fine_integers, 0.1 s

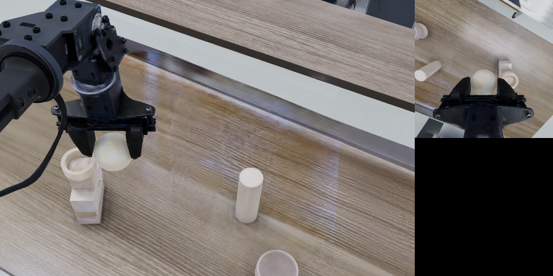R 249 55 178, 2 -1 -100, -43 90 -2, 41. Camera 17 -181 588, 55 28 -79, 46 -89 0
24897,5497,17839,-6842,30503,-203,4127

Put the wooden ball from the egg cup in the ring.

24667,11063,16034,-7807,30224,-140,3040
